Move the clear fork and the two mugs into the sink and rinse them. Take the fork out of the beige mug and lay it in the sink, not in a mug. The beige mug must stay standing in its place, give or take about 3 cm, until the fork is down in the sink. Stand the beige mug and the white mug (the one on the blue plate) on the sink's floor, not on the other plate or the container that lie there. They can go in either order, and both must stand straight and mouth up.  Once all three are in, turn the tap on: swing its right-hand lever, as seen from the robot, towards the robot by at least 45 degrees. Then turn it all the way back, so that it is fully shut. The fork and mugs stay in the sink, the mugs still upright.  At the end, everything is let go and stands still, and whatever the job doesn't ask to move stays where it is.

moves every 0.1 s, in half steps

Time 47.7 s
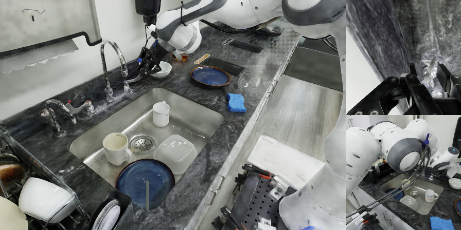C541 R469612453440580503554544428038e584520372

R500500498500502500506
R516478497
R533456495
R563422491500500498507
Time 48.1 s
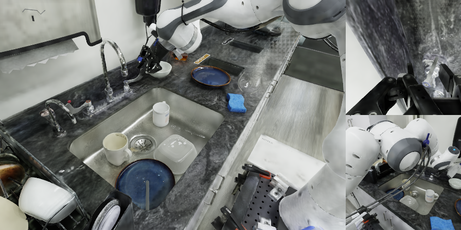C541 R470610455439579504553545428041e586519371

R594394484500500498507
R623388466498498496529
R641390450496498496524
R635414441495498494537
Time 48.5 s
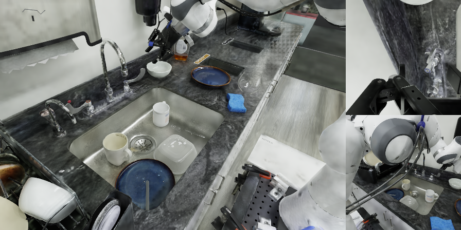C541 R483593457437578505552547429065e594510366

R624436438495500492527
R587468443495500492518
R555490448497500494508
R532502457496500496500
